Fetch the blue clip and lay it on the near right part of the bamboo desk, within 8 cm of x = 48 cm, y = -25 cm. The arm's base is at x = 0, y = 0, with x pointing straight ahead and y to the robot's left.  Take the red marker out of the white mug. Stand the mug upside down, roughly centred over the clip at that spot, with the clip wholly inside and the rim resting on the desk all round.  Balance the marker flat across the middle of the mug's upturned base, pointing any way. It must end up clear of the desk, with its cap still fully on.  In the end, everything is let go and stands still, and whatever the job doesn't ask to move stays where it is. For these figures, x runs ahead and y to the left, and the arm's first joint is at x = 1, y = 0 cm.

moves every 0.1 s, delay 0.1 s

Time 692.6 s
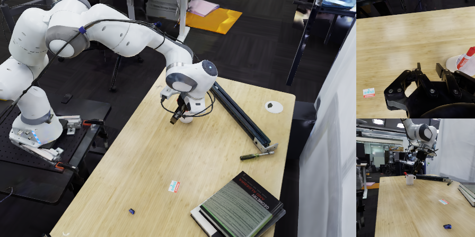C545 R497733486463591519547501589044e418611463

R514490543505498507500
R515489548505498507500
R512491539504499506500
R511492538504498506500
R510492536504498507500
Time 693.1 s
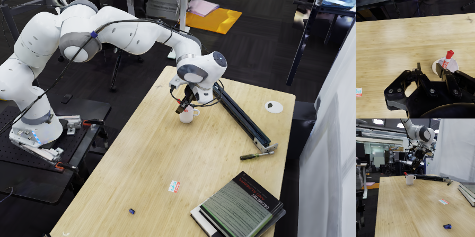C545 R502731498458589520544501590044e423618467

R509492534504499507500
R509492532504499506500
R507493529504499505500
R505494526503499505500
R503494523503499504500
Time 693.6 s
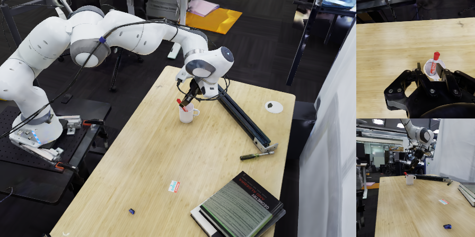C545 R506729506455587521543501591044e427625471

R502494521503499504500
R501494520503499504500
R500494519503499504500
R500494519503499504500
R498494517502500504500
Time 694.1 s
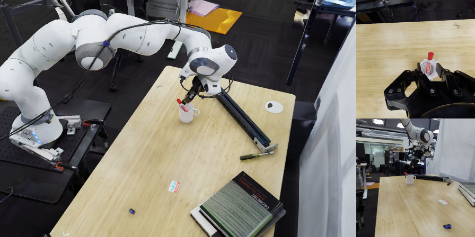C545 R508729509453586521542500591044e429628472

R497495515502500504500
R496495513502500503500
R495495512502500503500
R495495511502500503500
R495495511502499503500
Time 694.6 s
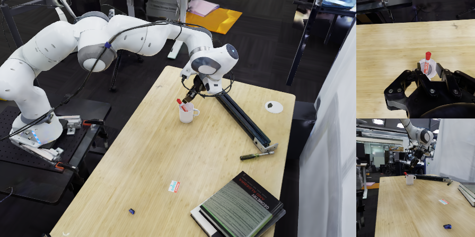C545 R508728511452585522542500591044e430630473

R496496509
R497498506
R499500502
hold
R500501497
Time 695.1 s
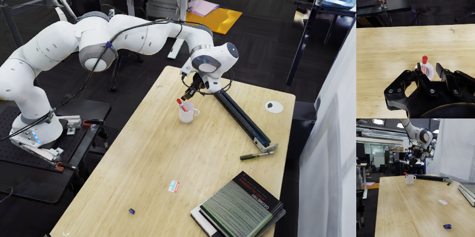C545 R507727514450584522541500591044e430631474

R500500498
hold
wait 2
R496505501
R493511503
R489517504
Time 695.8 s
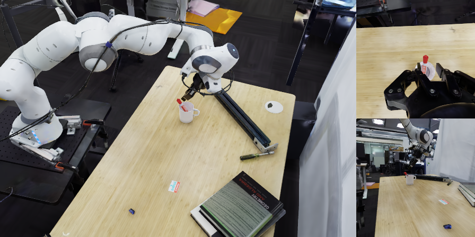C545 R507728513450584522542501591044e430631475

R487522505
R487522505500498499500
R488519504
R490516503
R492513502
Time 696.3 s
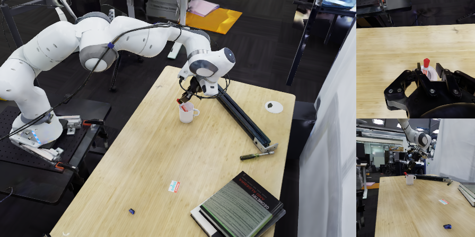C545 R503734516448583522541501591044e431631475

R493512501
R493511501
R494509500
R494508500
R495507500
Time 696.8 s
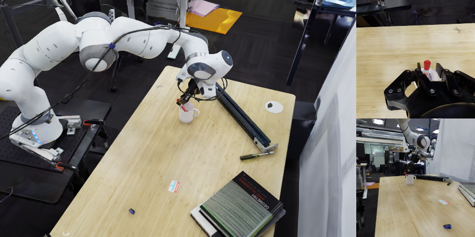C545 R501737516448583522541501591044e431631475

R496505499
R496504499
R497502499
R497502499
R497501499
R497501499
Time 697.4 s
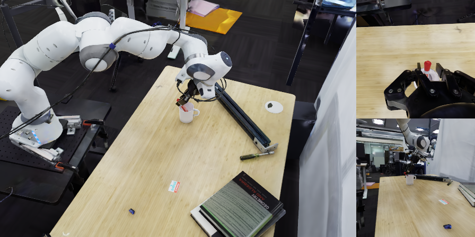C545 R501738517449583522541501591044e430631475

R496500498
R496498498
R497497498
R498497498
hold
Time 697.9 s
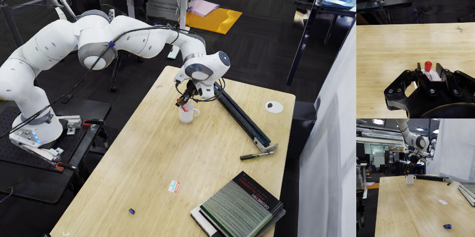C545 R500738516450584521540501592044e430629475

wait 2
R501502501
R501502501
R502501501
R502501501
R502501501
R501501502
R501501502
R501501502
R501501502
R501501502
R501501502
R502501501
R502501501
R502501500
R502500500
hold
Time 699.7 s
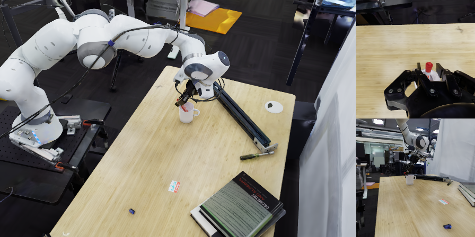C545 R500739516450584521540500592044e430629475

hold
hold
hold
hold
hold
R499500500500500500460
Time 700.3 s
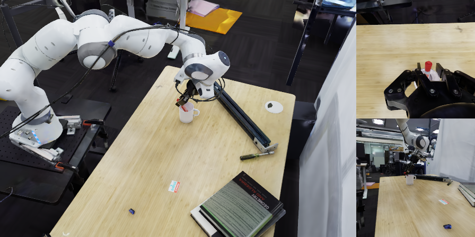C545 R500739516450584522540500592044e430629475

R499500500500500500460
R499500500500500500460
R499500500500500500469
R499500500500500500479
R499500500500500500484
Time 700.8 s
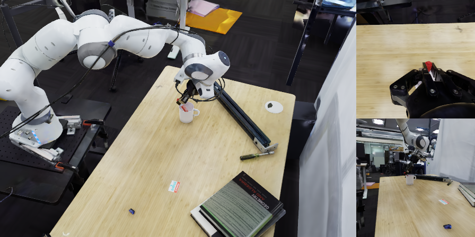C545 R500739516450584522540500592017e429628475

R499500500500500500484
R499500499500500500484
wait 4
R495492502
R491483504499500499490
R483466507498500496490
R477450508496500493490
R472438504493501487490
R468433498490503482490
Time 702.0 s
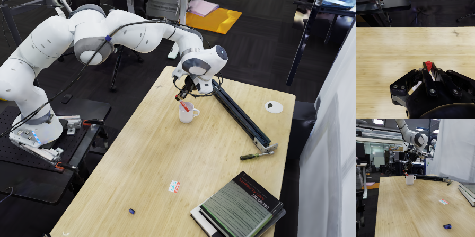C545 R499730520454586521539498592017e424620475

R467454480489508482490
R466478463489511484490
R467499451490514487490
R471512445491515488490
R475515445492515489490
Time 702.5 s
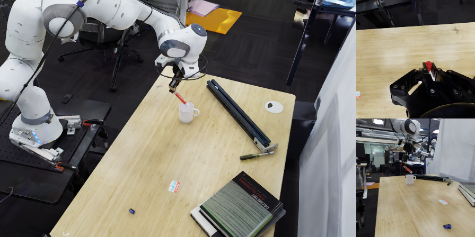C545 R491721511474595515547499588017e408600475

R478512448492515489490
R483505461494512491490
R485502463493512491490
R486502462492513490490
R486504457491514490490
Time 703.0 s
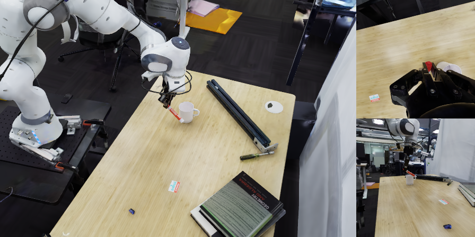C545 R486728496486598511560499580017e400594473

R487502463492511491490
R487503461492510492490
R488503459491511491490
R488505455490512490490
R490503463491510492490
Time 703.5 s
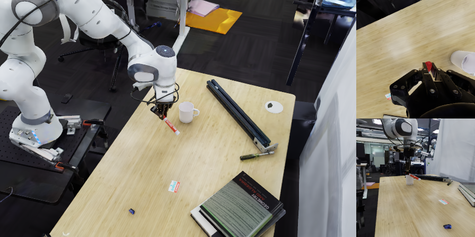C545 R482733481496600504570500571017e396591472

R489504464491511492490
R490505463491511492490
R490508459490513491490
R492505468492510493490
R492507469491510493490
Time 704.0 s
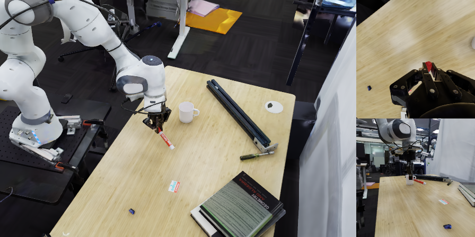C545 R477739466504600494579501561017e395591470

R494510469491511493490
R494514465490512492490
R496513472492510493490
R496517471492510494490
R497520470491511494490
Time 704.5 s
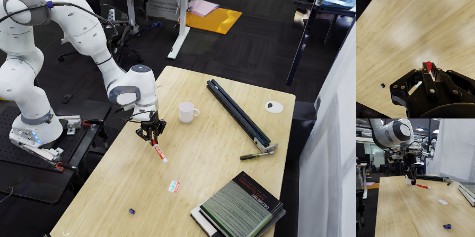C545 R473744453509598482586501550017e397592470

R498522467490511494490
R500519473492509495490
R503520478493507495490
R507520482494506496490
R509519484494505496490
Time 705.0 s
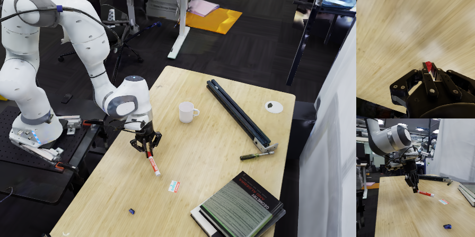C545 R468752444511596473592501540017e403596473

R511517486495503497490
R512513488495502497490
R513510491496501497490
R513508494497500498490
R513508496497499498490
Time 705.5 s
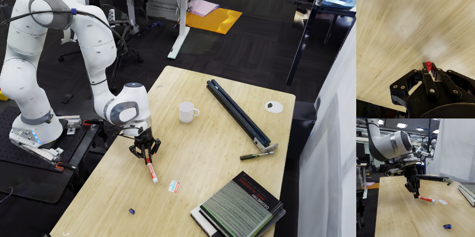C545 R467758441511595470593501536017e409601477

R513508496498499498490
R513508496498499498490
R513505496498499498490
R513503496497499498490
R512502496497499498490
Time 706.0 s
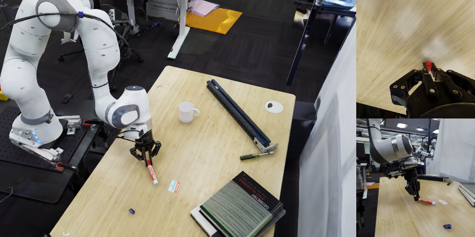C545 R468761441511595470593501536017e412604479

R511501497498499498490
R511501497498499498490
R511500497
R511500497
R510500497
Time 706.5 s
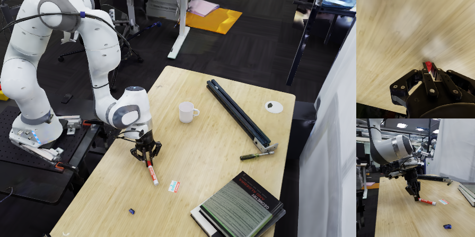C545 R468761441511595469594501535017e413605480

R510500497
R509500497
R507500498
R504499499
R502499500
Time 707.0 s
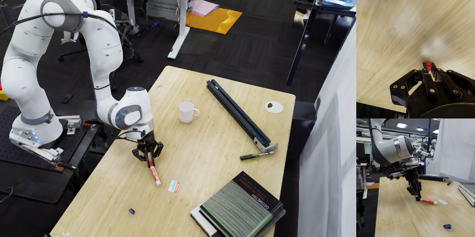C545 R471762440512594468593500536017e414606481

hold
R499498500
R499498500
R499498500
R499498500
R499498500
R499498500
R499498500
R499498500
R499499500
R499499500
R499499500
R499499500
R499499500
R498499500
R498499500
R498500500
R498500501
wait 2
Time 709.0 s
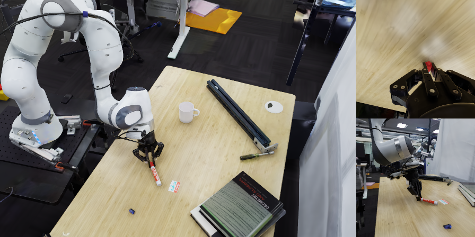C545 R471761440513594468593500536017e414606481

hold
hold
hold
R500500500500499500540
R500500500500499500540
R500500500500499500540
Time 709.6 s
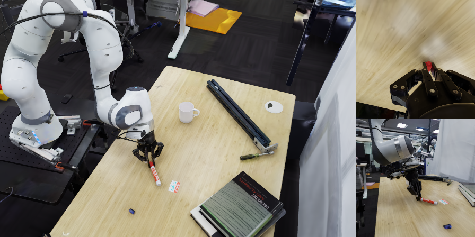C545 R471761440513594468593500536026e414606481

R500500500500499500540
R500500500500500500540
R500500500500500500540
R500500500500500500534
R500500500500500500526
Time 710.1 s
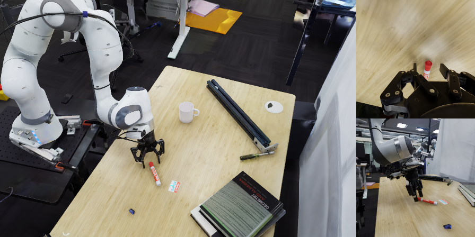C545 R471761440513594468593500537072e414606481

R500500500500500500516
R500500500500500500507
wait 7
R501493501
R501486502
R506476510503496501500
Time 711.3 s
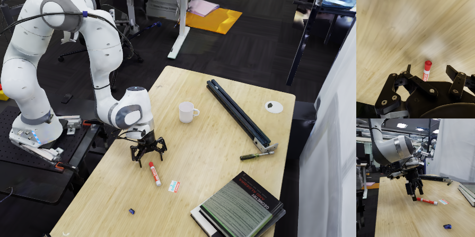C545 R471760440513594468593500537088e412604479

R509468517505494503500
R515467526508491505500
R518468530509488506500
R515475529509489506500
R514481531509488507500
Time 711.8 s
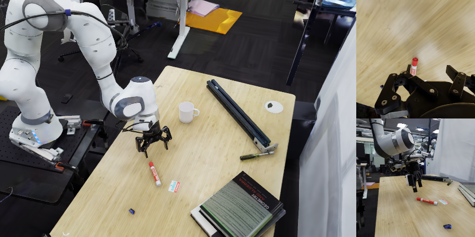C545 R478750450513597479587499549088e405598471

R515486534509487508500
R516491532509488508500
R521492535509488509500
R524493536509487509500
R523495534508489509500
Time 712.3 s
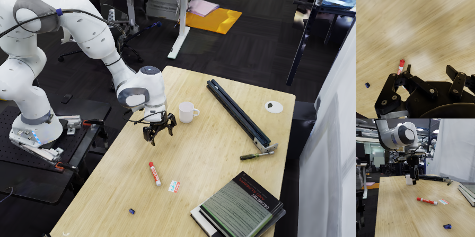C545 R484744462508599491577499564088e401595467

R525497537509488509500
R527500540510488511500
R526504538510489510500
R529506540510489511500
R530507542510488512500
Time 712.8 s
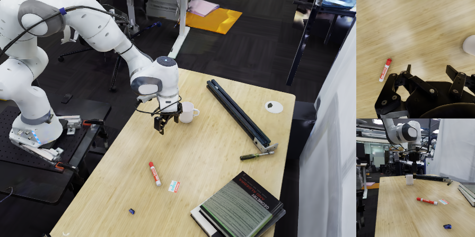C545 R491739475499600500564501577088e404597466

R529507540510489511500
R531507543510489512500
R532506545510489513500
R530507543509490512500
R531507545509490513500
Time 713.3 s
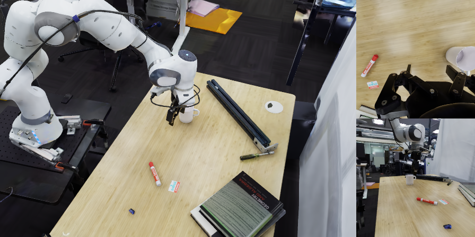C545 R499737487486599506550502587088e412604466

R531507547509489513500
R529508545508490513500
R528508543508491512500
R525510538507493511500
R522510533506494510500
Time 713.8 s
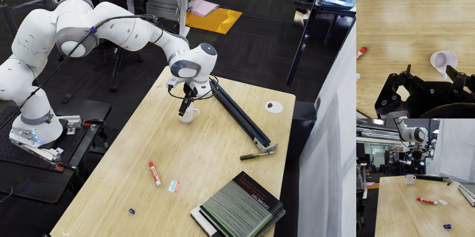C545 R507735500473596508535502594088e421615468

R519511528505496509500
R516511524504497508500
R513511520504498507500
R511511517503498506500
R510511516503499506500
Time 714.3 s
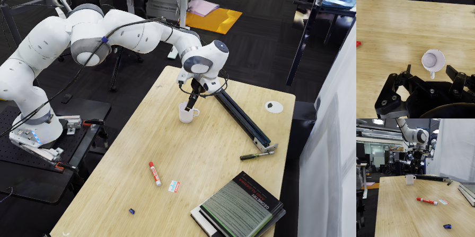C545 R512734506466594509528501596088e427624472

R509511515502499506500
R508511515502499506500
R507511514502499505500
R505512511501500504500
R503513508501501503500
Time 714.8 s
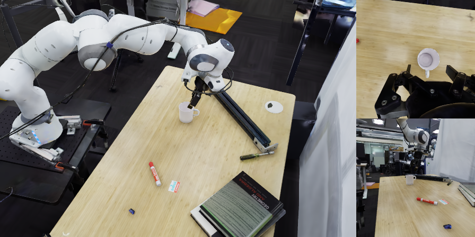C545 R514733510463592509525500597088e430630474

R502513506501502503500
R500512504500502503500
R500512504500502503500
R500510505
R501508504
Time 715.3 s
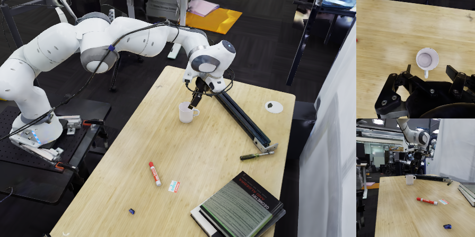C545 R514736510461592510525500597088e431633475

R501503503
R501499501
R501497500
R500497499
R499498499
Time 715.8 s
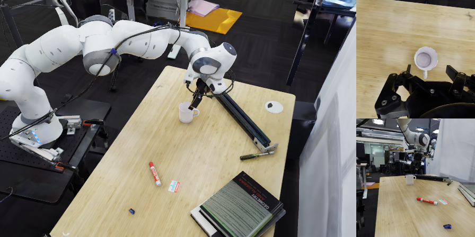C545 R515737511461591511526500597088e432635475

R498499499
R498499499
R498499499
R498499499
R498499499
R498499500
R498499500
R498499500
R498499500
R498499500
R498499499
R498499499
hold
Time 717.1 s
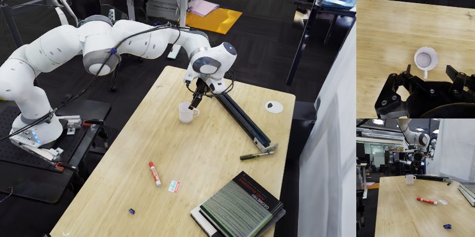C545 R515737511460591510526501596088e432635475

hold
hold
hold
hold
R502501500
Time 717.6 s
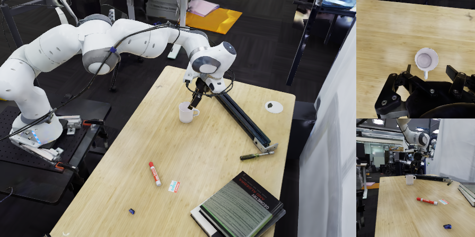C545 R514737511460591510526501597088e432634475

R499507501
R497512502
R492522503501500500500
R490527503
R491525502501500501500
R492523502
R495519503
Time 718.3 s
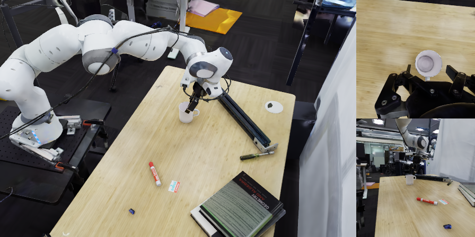C545 R510744511459591509526502597088e432634475

R497518504
R498515504
R499514504
R500514504
R500513504
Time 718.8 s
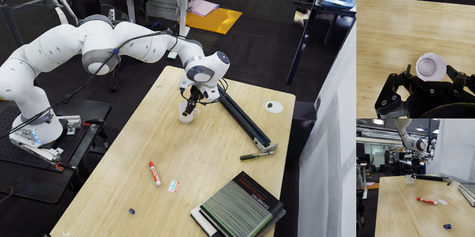C545 R508748511459591509526502597088e432634475

R501512504
R501511504
R502511504
R503509504
R503508504
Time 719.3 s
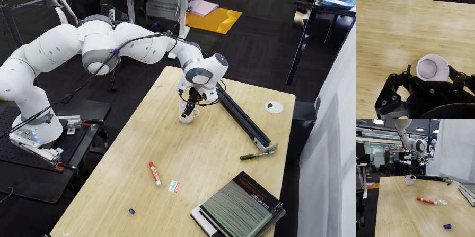C545 R507750512459591509525502597088e432634475

R504506504
R504506504
R504505504
R504505504
R504505504
R503504503
R503503503
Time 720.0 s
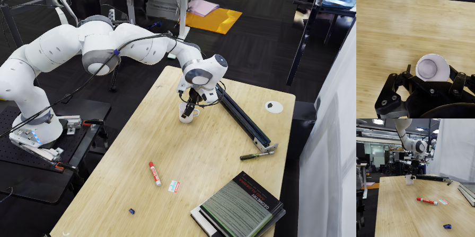C545 R507752512459591510526501597088e432635475

R503501503
R503499502
R503499501
R502499500
hold
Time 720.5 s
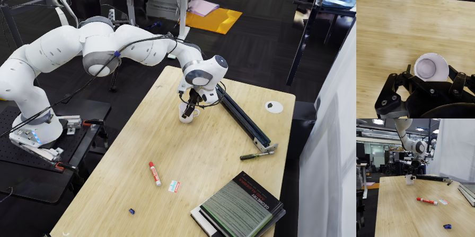C545 R508752513460591511526500596088e432636475

hold
hold
hold
hold
hold
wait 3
